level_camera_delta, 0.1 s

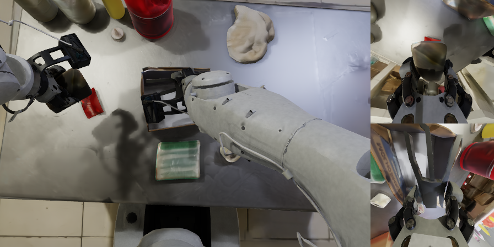R 11 707 158, -24 92 30, -21 -35 91, 68. L -276 657 141, 14 99 10, 58 0 -82, 59. Camera 861, 2 100 9, 100 -2 0

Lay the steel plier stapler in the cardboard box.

R502538499499500499459 L500500500500500500459
